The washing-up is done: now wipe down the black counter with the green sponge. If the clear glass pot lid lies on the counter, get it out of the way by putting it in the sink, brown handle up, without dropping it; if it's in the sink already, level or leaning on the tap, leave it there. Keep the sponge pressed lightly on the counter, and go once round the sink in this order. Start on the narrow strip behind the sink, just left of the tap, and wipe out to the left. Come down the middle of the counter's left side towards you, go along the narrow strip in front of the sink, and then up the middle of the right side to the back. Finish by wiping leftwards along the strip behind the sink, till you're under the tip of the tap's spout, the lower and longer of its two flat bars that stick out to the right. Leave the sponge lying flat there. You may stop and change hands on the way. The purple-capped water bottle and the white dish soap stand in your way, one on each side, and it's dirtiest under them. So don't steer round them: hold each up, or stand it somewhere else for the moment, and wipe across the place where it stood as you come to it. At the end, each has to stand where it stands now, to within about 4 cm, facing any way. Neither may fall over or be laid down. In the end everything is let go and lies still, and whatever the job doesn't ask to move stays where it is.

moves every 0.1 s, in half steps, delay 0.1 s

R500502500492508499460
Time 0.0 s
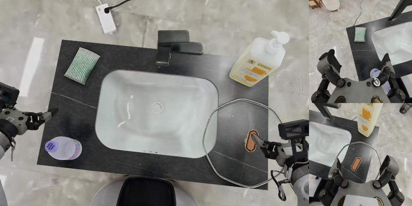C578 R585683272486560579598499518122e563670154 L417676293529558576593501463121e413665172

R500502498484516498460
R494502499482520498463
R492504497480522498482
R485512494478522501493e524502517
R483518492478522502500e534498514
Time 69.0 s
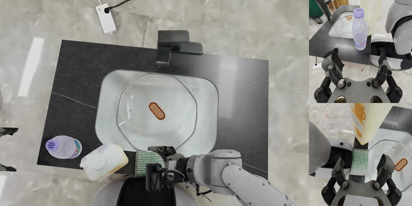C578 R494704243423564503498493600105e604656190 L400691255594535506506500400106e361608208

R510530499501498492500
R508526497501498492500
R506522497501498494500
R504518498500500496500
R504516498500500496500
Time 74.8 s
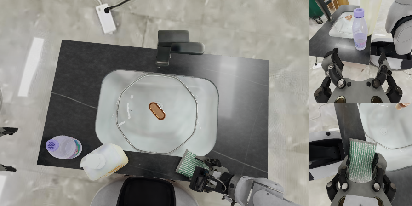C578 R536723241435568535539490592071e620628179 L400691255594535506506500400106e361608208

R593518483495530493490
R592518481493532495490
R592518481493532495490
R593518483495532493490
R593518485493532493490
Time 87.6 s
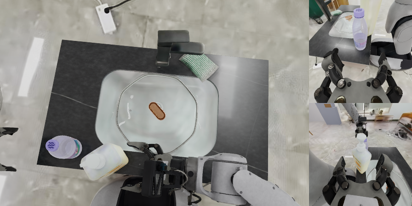C578 R478657245402518511511500599098e603656192 L400691255594535506506500400106e361608208

hold
hold
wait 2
R480502502
R460504505
R446504506
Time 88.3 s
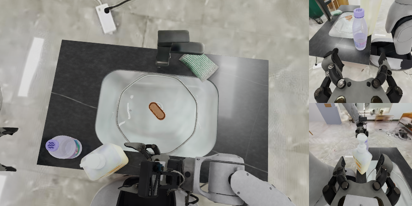C578 R474657246402518511511500599098e600659193 L400691255594535506506500400106e361608208

R446504506
R462502504
R470500503
R470504503
R472504503
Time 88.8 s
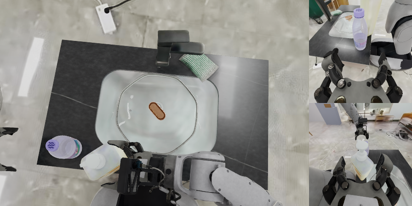C578 R464658247402518511511500599098e591665197 L400691255594535506506500400106e361608208

R480502500
R484502502e480512498
R484502502e482512498
R486502502
R488502501
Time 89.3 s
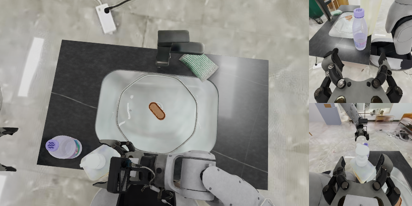C578 R460658247402517511511500599098e586668198 L400691255594535506506500400106e361608208

R488504501
R486504502
R490504501
R494502501
hold
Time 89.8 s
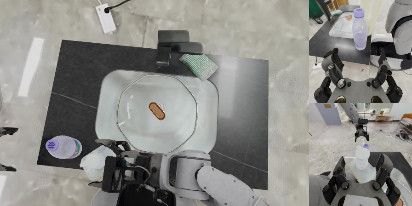C578 R458659247402517511511500599098e584669199 L400691255594535506506500400106e361608208

hold
hold
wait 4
R500500500500500502460
R500500500500500502460
R500500498498500500460
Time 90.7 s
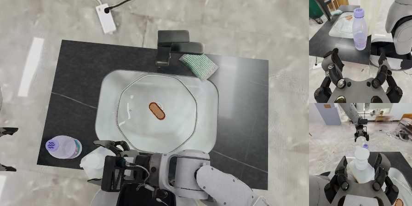C578 R458659248402517511511500599067e584669199 L400691255594535506506500400106e361608208

R502500498500500500460
R500498500500500500460
R500498500500500500460
R500498500500500500460
R500500500500500500460
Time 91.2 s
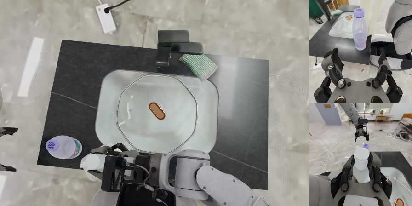C578 R458659248402517511511500599041e584669199 L400691255594535506506500400106e361608208

R500500500500500500460
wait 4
R502476500
R504454502
R518436514502504504490
R531420525505508507490
R548436535505510507490
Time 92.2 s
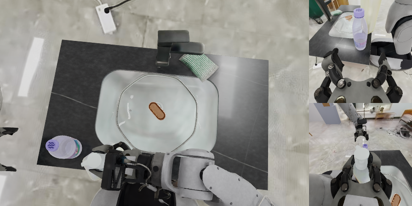C578 R462652250403520513514502599041e586667200 L400691255594535506506500400106e361608208

R557456540505512506490
R559468544504512504490
R559468542503512506490
R561468539505512506490e528486479
R561470539504512504490e526486477
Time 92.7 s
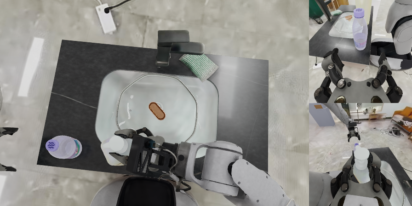C578 R476648260405520523524501597041e594663198 L400691255594535506506500400106e361608208

R561474541502514504490
R561476539502512504490
R561476539505512506490
R561478543505514506490
R564482545504514504490
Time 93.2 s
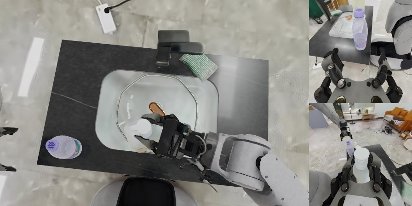C578 R492646270408519534535501594041e601658193 L400691255594535506506500400106e361608208

R563484543504512504490
R563482543502512504490
R563482543502514504490
R562482545504514504490e510490485
R562482545504514504490e507494487
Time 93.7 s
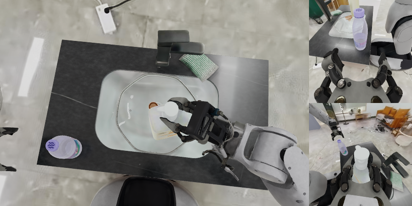C578 R507647280412520543544501590041e607653189 L400691255594535506506500400106e361608208

R564482545504514504490
R563480543504512504490
R563478543505512506490
R564478545505514506490
R564480545504514504490
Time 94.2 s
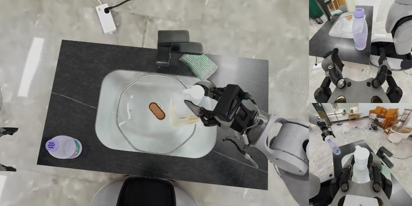C578 R522647290417520553554501584041e609650187 L400691255594535506506500400106e361608208

R564480545504512504490
R564476545504512504490
R566472547506514503490
R566472545508514503490e496504504
R564472545506514503490e495506507
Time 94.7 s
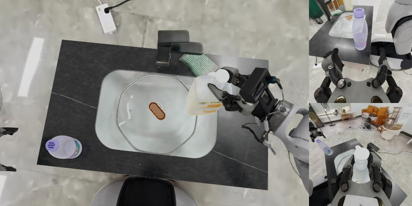C578 R538647300424520561563501578041e610648187 L400691255594535506506500400106e361608208

R564476547505514506490
R564474545507512505490
R566472547508514503490
R566472547508514503490
R566474547506514503490
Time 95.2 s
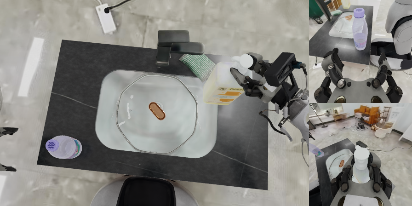C578 R554649311431521569571501570041e610649189 L400691255594535506506500400106e361608208

R564474547507514505490
R564476545508512503490
R564480545508512503490
R564482545506514503490
R562480545506514503490
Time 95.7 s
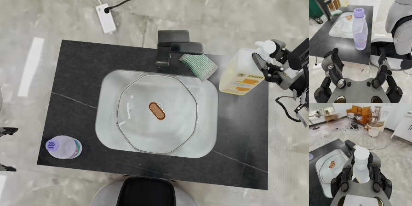C578 R569651321439521577579501562041e609649194 L400691255594535506506500400106e361608208

R559482544508512503490e487510530
R553480542509510505490e487510528
R538474532509508505490
R522484520508504503490
R509496511508502503490
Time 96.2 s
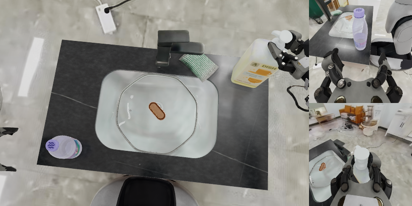C578 R580654328445521581583500556041e607651198 L400691255594535506506500400106e361608208

R505502507506502503490
R505496506507500505490
R505490506507500505490
R505488507506502503490
R501486506506502503490
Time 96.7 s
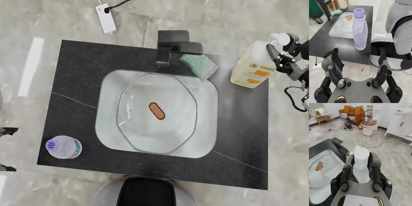C578 R581659329446520581583501556041e606652198 L400691255594535506506500400106e361608208

R500490504506500503490
R502494504
R502498504
R502500504e508492499
Re508490497
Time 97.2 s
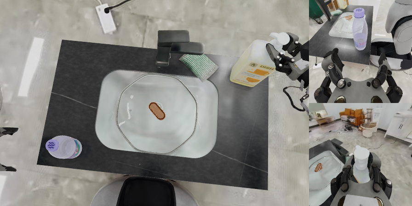C578 R581659329445517582583501556041e605653199 L400691255594535506506500400106e361608208

hold
hold
hold
R502500500500502500540
R502500500500502500540
R502500500500500500540
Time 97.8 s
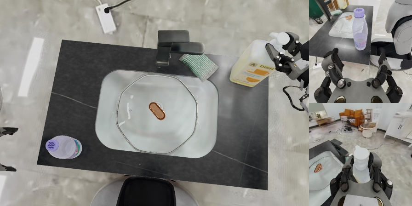C578 R581659329446517582583500555064e606652199 L400691255594535506506500400106e361608208

R502500500500500500538
R502500500500500500524
R500500500500500500513
hold
hold
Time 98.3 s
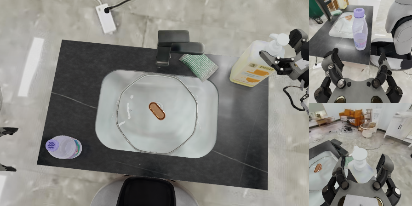C578 R581659329446517582583500555102e607651197 L400691255594535506506500400106e361608208

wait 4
R512498481
R524496461
R538496445
R541496439
R543494437
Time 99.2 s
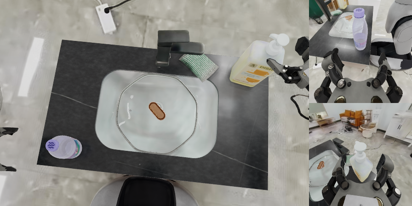C578 R587657320445516582583501555102e610648190 L400691255594535506506500400106e361608208

R539492439
R526496461
R519492470
R519484470e521460471
R521482469e521456471
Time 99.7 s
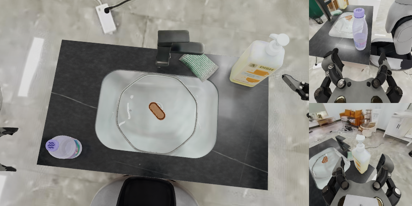C578 R594654310445515582583501555102e614641180 L400691255594535506506500400106e361608208

R515492476
R517484472
R520474465
R514484478
R503498492
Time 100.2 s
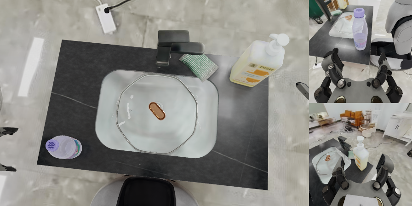C578 R599649304446516582584500555102e617635174 L400691255594535506506500400106e361608208

hold
hold
hold
hold
hold
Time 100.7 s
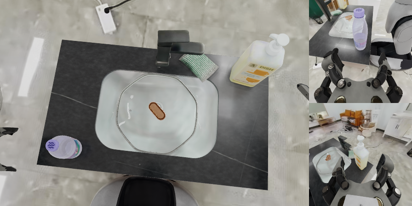C578 R598649303446517582583500555102e617635173 L400691255594535506506500400106e361608208

hold
hold
hold
hold
hold
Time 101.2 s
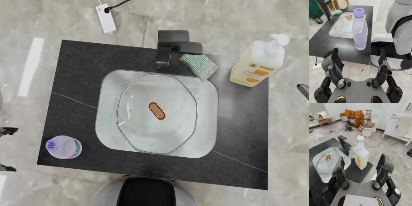C578 R598649303446517582583500555102e617635173 L400691255594535506506500400106e361608208

hold
hold
hold
hold
hold
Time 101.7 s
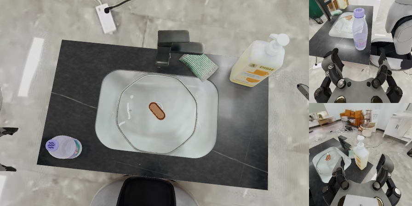C578 R598649303446517582583500555102e617635173 L400691255594535506506500400106e361608208

done
